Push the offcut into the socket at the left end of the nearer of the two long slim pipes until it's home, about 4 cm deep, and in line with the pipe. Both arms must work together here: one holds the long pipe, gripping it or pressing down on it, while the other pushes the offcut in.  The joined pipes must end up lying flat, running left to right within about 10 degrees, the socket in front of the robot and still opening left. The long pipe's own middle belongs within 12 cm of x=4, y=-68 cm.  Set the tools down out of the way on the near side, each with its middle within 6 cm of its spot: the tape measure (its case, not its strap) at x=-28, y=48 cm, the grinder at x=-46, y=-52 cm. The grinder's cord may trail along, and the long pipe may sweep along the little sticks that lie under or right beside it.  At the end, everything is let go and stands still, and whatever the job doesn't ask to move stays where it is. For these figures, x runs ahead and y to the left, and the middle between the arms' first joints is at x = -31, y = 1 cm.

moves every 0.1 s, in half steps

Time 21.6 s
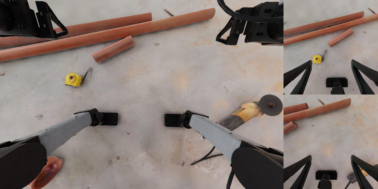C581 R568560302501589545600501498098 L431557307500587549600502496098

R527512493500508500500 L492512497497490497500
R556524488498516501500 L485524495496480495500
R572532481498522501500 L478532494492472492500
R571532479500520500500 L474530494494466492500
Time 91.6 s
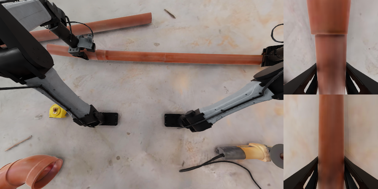C581 R682630322546586523499526403052 L416630334514599494495495400053

R480522498497498508490 L516478513506502484490
R480522498497498508490 L516478513507502486490
R479522496495498509490 L519478514509502485490
R480522498495498509490 L516480513508502488490
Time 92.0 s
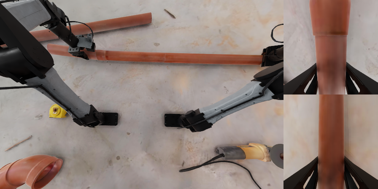C581 R682630322546586523499526403052 L416629334515599494494495400053

R478522498497498508490 L514482512508502488490
R478522500498498510490 L512482514509500490490
R478522500498498510490 L511482517510500492490
R478522500498498510490 L509482516508498494490
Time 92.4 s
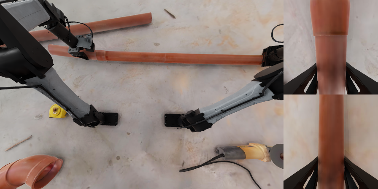C581 R682629322546586522500526403052 L417629333518598494493495400053

R479522502498498510490 L508484514507498495490
R479524502498498510490 L508486514507498497490
R481524501497498508490 L507488512506498498490
R481524501497498508490 L506490510
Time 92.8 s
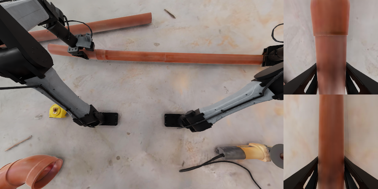C581 R682629322547585523499526404052 L417628334519598495493496400053

R480526500496498510490 L506490508
R480526498495498509490 L507492506
R482526499495498509490 L506494504
R480526498495498509490 L505494502
R480526498495498509490 L510504504501498487490
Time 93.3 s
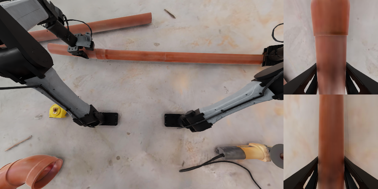C581 R682629323547585523499527404052 L417628335520598496493498400053

R478526498495498509490 L517514504500498474490
R475528497495498509490 L529522503499500466490
R476530495493496509490 L539532501498502464490
R475532493493496509490 L549528497497502473490
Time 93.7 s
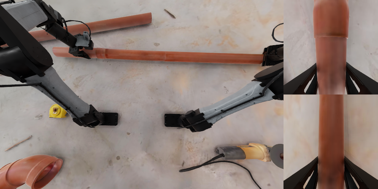C581 R682629323547585524499528404052 L419629335533594497495499400053

R476528495493496509490 L553522497498504479490
R474528496493496509490 L554520495498504484490
R474528494493496509490 L559520491495504483490
R475528493491496510490 L562522487493504483490
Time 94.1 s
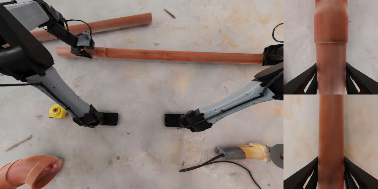C581 R682628323548584525499529404052 L422629337536593499495501400053

R475530491491496510490 L560522484492502486490
R475530491491496510490 L557524481492502486490
R474528494491496510490 L554524480491502489490
R474526494491494510490 L552520478491502489490
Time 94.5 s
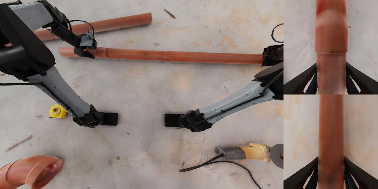C581 R682629323548584524499528404052 L425630337539592499494501400054

R474526496491496510490 L545518479492500490490
R474524496494496511490 L535516481492500492490
R475524497494496511490 L529514481493500494490
R475522497496494510490 L526514480493500494490
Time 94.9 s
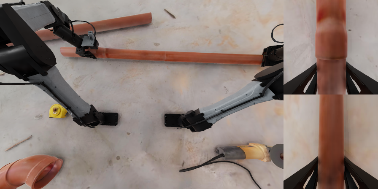C581 R682629322548585523498527404052 L427631337540591498494501400054

R474522500496494510490 L526514480493500494490
R474524500496494510490 L526514480493500494490
R474524500496494510490 L528514480493502494490
R475520502496494510490 L526510480493502494490
R473520503496494510490 L525508481493502494490
R475520502496494510490 L525508481493502494490
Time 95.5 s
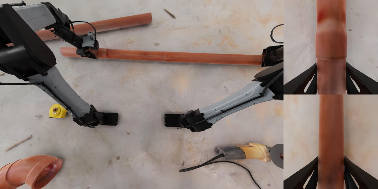C581 R682630322548585522498526404052 L427632337540591499495501400053

R475520502496494510534 L525508483494502496532
R475520502496494510534 L525508483494502496532
R476518504498498512525 L521510483493502499525
R485510515510506509500 L485526474489502511500
